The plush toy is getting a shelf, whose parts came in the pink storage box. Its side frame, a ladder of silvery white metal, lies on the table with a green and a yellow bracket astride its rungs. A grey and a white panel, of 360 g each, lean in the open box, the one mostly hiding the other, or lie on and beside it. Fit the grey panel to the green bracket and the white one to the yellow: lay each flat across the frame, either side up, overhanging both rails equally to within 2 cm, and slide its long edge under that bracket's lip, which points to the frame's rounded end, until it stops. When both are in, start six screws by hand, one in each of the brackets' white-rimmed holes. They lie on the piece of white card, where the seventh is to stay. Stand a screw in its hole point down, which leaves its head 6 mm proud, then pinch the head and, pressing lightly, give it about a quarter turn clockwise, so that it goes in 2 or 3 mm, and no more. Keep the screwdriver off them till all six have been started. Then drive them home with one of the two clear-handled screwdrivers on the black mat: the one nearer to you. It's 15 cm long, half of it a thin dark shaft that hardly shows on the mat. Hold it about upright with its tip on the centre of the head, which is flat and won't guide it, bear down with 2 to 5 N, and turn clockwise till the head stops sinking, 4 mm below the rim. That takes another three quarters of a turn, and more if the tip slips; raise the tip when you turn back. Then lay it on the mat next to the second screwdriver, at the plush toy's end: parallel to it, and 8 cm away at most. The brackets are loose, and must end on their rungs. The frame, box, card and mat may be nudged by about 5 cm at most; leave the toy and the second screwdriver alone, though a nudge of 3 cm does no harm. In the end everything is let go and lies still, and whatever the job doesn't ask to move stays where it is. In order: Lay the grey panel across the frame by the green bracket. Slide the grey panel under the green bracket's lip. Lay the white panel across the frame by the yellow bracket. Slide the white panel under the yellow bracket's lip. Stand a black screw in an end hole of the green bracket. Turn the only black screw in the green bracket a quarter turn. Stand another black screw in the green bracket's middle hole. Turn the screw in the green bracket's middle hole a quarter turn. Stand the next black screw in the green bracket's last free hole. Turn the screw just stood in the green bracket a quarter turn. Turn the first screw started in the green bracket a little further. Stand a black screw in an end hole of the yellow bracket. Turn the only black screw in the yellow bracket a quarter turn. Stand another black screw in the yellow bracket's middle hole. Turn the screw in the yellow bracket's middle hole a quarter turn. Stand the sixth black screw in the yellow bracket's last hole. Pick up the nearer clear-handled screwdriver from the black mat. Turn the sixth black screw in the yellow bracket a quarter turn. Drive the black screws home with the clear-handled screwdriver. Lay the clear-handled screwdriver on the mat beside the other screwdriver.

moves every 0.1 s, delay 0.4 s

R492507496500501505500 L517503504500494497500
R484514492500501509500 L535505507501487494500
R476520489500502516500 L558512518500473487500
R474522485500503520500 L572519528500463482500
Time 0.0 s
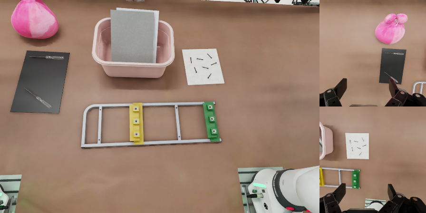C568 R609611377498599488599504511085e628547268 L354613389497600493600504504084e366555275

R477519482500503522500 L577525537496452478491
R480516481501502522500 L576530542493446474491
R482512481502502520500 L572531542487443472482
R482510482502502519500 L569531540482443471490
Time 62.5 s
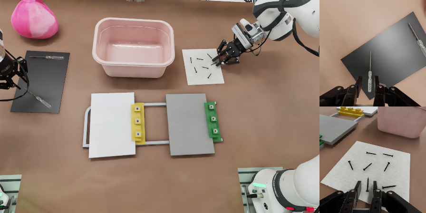C568 R590715394433567468457500590026e634590324 L391690341500600500557500582027e368547253

R501500500500500500495
R500500500500500500495
R500489498500500500495
R499479497
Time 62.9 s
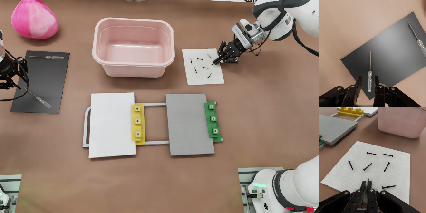C568 R590715393433567468457500590005e634589324 L391690341500600500557500582027e368547253

R497463486497503491495
R495450476495505482495
R490444459492510468495
R487444444492513456495
R485452435493516449495
R484461431496518448495
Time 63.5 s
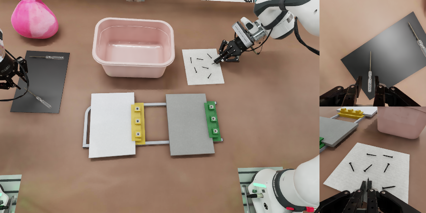C568 R590711393435568467458503591005e632586322 L391690341500600500557500582027e368547253

R487472432499520449495
R492481435502520451495
R495488439505520453495
R495492442507520454495
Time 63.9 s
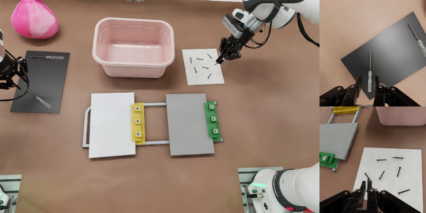C568 R586696379472589463480532593006e620568306 L391690341500600500557500582027e368547253

R494494443508518458495
R494495444508516461495
R494498447509514466495
R494501450509512470495
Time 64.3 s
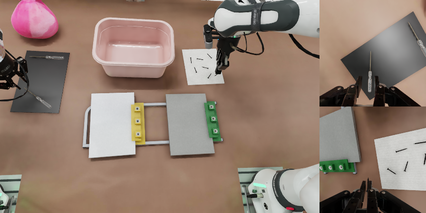C568 R583691363510594466513532594005e611559293 L391690341500600500557500582027e368547253

R494510454507508477495
R494517456505505483495
R496524466502503491495
R499526475501501495495
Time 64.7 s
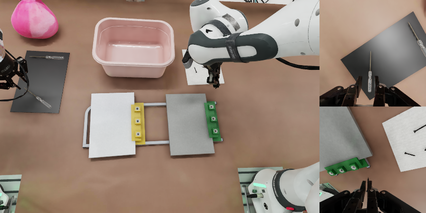C568 R580689347543585470539513591006e603559287 L391690341500600500557500582027e368547253

R501523485
R501519492
R500514495
R499510496
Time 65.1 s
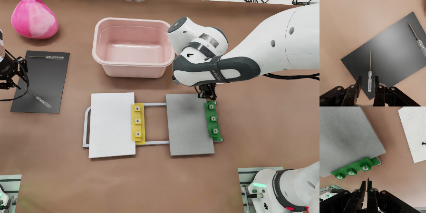C568 R577693335556577471545501589006e597561285 L391690341500600500557500582027e368547253

R499506496
R499504496
R499504496
R499504496
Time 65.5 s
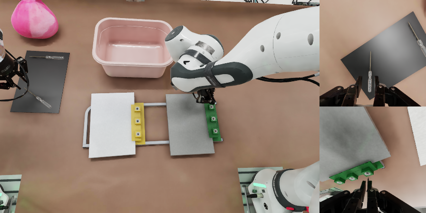C568 R578698333558576470546500589006e595563287 L391690341500600500557500582027e368547253

R499504496
R500503495
R500502495
R500500496
R500498498
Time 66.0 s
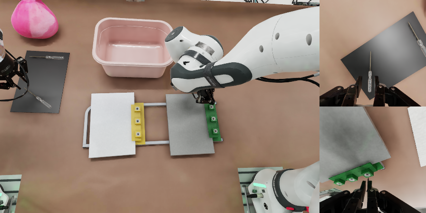C568 R577699334557577471546500589006e594563287 L391690341500600500557500582027e368547253

R500497500
R500497500
R501497500
R501497500
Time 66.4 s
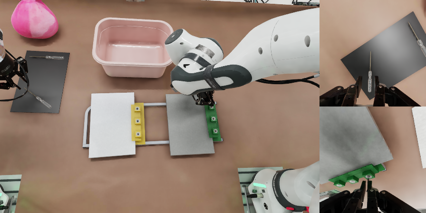C568 R577700332557577471545500589006e594563287 L391690341500600500557500582027e368547253

R501497500
R501498500
hold
hold
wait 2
